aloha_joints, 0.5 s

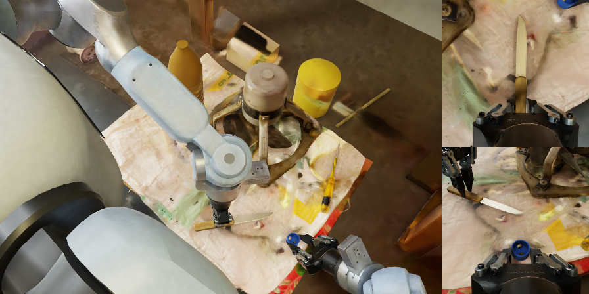R joints -45 36 -23 69 20 14 -44, 360 -238 17, 16 69 -71, 97 -24 0, 30. L joints 1 -84 81 -82 -132 37 -60, 278 -71 26, -6 3 -100, -64 -77 1, 19. Camera 10 -300 959, 40 33 -86, 63 -77 0
[0.019, -1.468, 1.410, -1.429, -2.299, 0.650, -1.052, 0.18, -0.788, 0.636, -0.395, 1.203, 0.352, 0.242, -0.768, 0.29]

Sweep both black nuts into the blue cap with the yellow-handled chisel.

[0.007, -1.483, 1.451, -1.401, -2.294, 0.633, -1.013, 0.00, -0.783, 0.645, -0.395, 1.184, 0.347, 0.251, -0.765, 0.22]
